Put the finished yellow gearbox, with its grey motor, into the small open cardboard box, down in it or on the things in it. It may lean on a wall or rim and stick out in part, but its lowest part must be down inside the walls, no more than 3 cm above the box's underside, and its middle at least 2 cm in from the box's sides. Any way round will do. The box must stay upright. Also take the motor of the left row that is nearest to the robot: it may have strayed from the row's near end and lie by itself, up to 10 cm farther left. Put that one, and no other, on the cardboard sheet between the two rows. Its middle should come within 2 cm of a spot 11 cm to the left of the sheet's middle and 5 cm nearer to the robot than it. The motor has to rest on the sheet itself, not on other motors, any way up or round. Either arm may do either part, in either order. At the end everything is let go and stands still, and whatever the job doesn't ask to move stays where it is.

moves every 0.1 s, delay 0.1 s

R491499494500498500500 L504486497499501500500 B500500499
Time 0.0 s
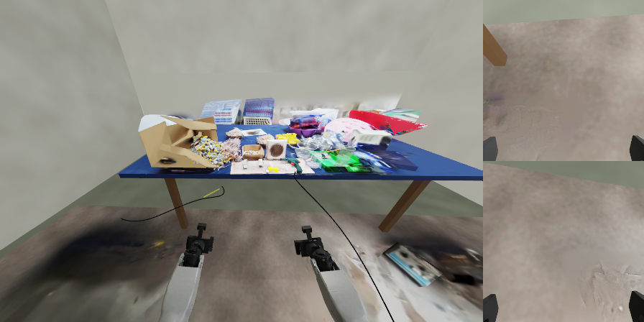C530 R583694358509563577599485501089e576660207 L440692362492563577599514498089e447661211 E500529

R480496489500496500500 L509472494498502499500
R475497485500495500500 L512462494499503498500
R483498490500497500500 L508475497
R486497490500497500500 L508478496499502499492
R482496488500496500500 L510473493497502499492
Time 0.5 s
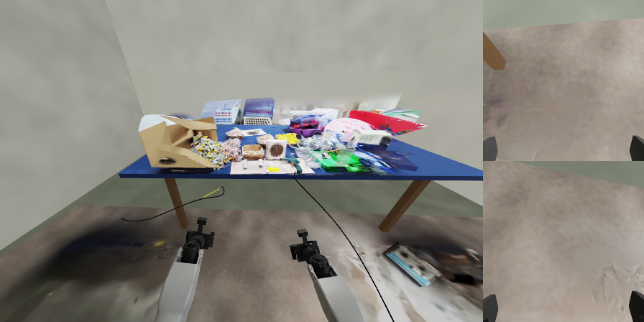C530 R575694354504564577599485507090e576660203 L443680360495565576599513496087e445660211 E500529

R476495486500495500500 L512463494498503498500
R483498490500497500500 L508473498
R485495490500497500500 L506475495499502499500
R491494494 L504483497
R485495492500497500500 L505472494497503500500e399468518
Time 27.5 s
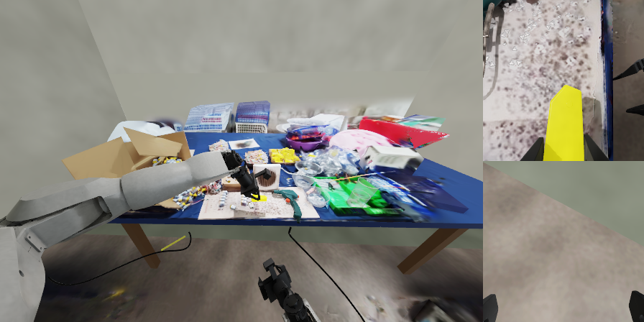C529 R530694328477564574590485541089e579655185 L518611366551586501502500400026e402567303 E500529

L468505520499481501500e484501488
L470503518499482500500e486498489
L472498521500481500500
L474496524500481500500
L478500527499484500500e496478500
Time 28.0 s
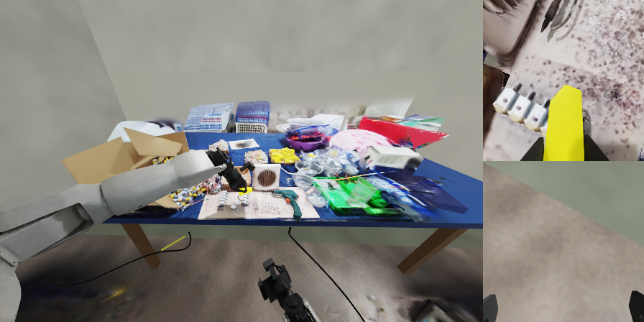C529 R530694328477564574590485541089e579655185 L503610378548586519537500407026e395568298 E500529

L478500532500486501500e501477504
L485490530503490501500
L494489529502493500500
L496498532500494500500
L496502537500493501500e519492515
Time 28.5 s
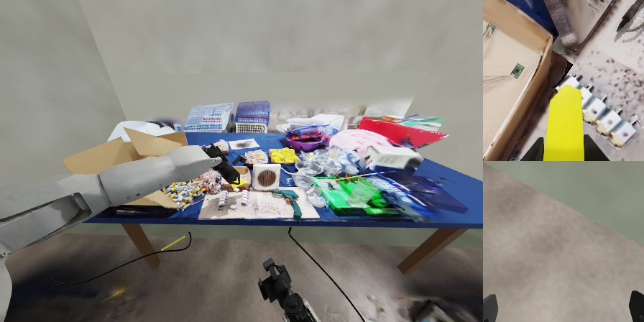C529 R530694328477564574590485541089e579655185 L496609391543586527554499416026e395561299 E500529

L497502524500495501500e512490510
L499498525501496501500
L500495532501495500500
L496498541501493500500
L499500524501496500500
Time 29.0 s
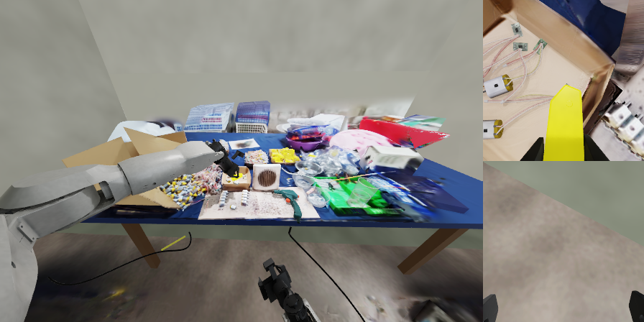C529 R530694328477564574590485541089e579655185 L494610406540587531563499422026e403559305 E500529

L500500523501496500500
L499501530500495500500
L496501540500493501500
L501501524500496501500
L503513517499498502500
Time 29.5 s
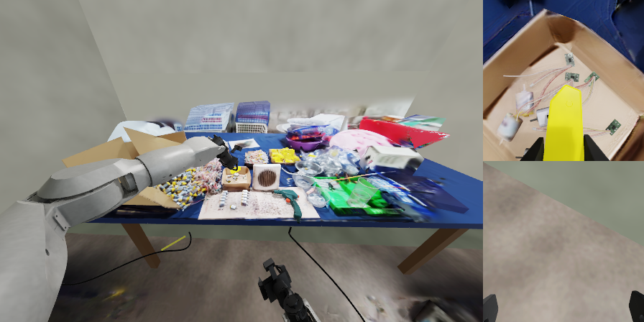C529 R530694328477564574590485541089e579655185 L492609421537586535570499428026e413559311 E500529

L501525519498497503500
L494526521499496504500
L500527509498498503500
L502527501497500502500
L502524499498501502500
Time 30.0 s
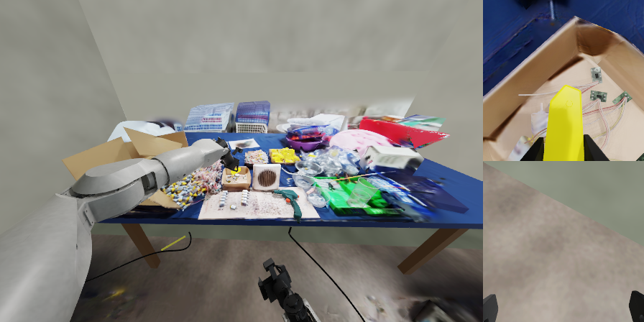C529 R530694328477564574590485541089e579655185 L492617428533588534573499431026e422562314 E500529

L498519500499500502500
L499510500499500501518
L498505500500500501518
L498503501500500501512e501506500
L498503500e501506500
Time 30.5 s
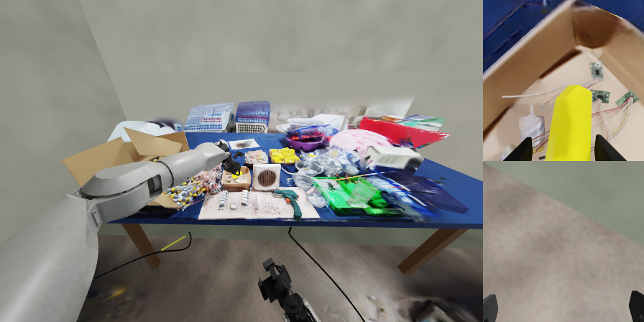C529 R530694328477564574590485541089e579655185 L493622428532589532572499431042e425564315 E500529

L499505499
L497506499
L499503500
L498481499501499499505
L497461498502499498505
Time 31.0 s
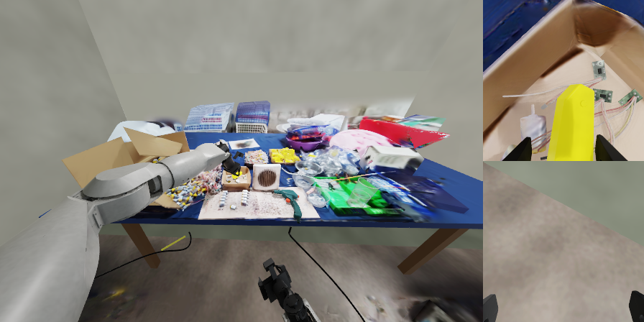C529 R530694328477564574590485541089e579655185 L492623428531590532572500431044e424564315 E500529

L494448494503500497507
L488442494504500498505
L483444490504500498505
L481448488504500499500
L487467492
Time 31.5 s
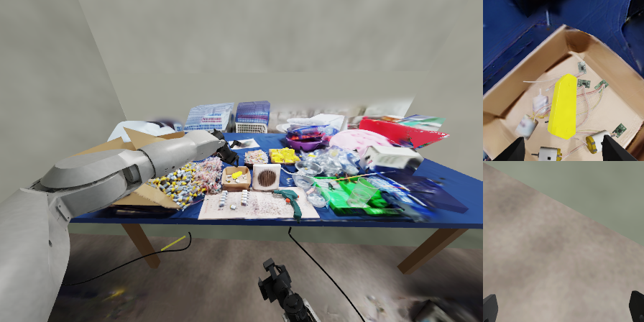C529 R530694328477564574590485541089e579655185 L489601423535587535572498431052e415553312 E500529

L493485499
L500497501
L502502499
L502501499
hold
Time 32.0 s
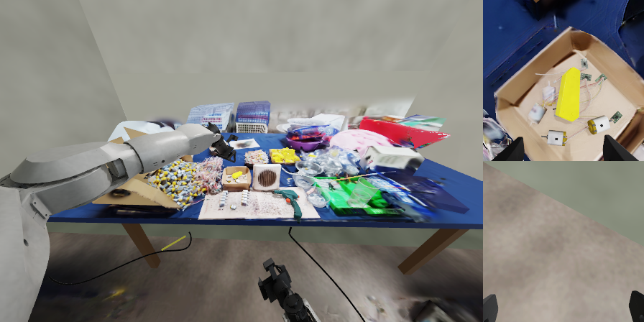C529 R530694328477564574590485541089e579655185 L486595422536586536572499431053e411548309 E500529

hold
hold
hold
hold
hold
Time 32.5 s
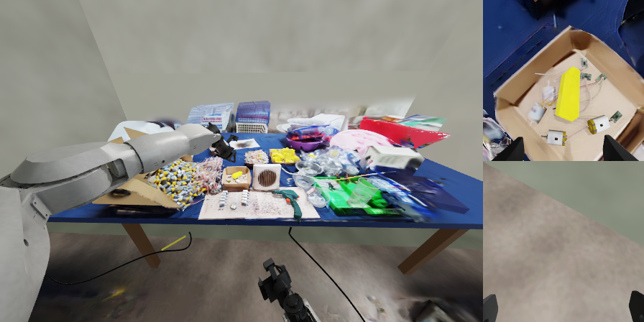C529 R530694328477564574590485541089e579655185 L486595422536586536572499431053e411548309 E500529

hold
hold
hold
hold
hold
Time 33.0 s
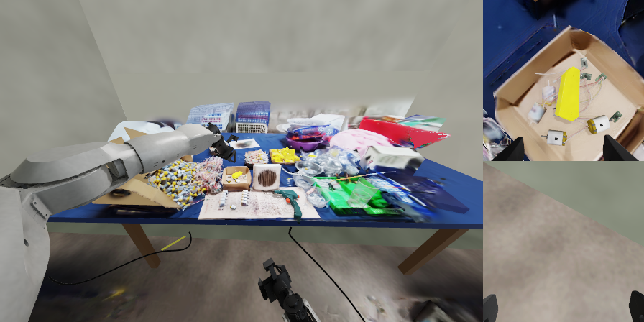C529 R530694328477564574590485541089e579655185 L486595422536586536572499431053e411548309 E500529

hold
hold
hold
hold
hold
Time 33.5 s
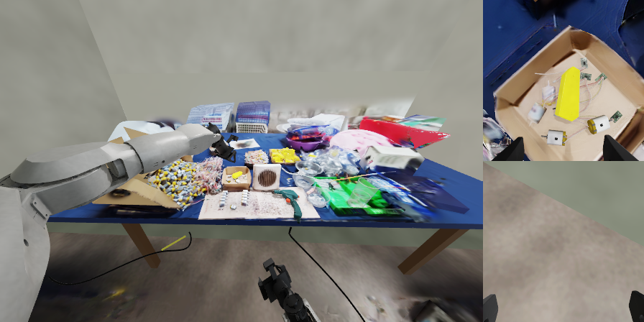C529 R530694328477564574590485541089e579655185 L486595422536586536572499431053e411548309 E500529

done
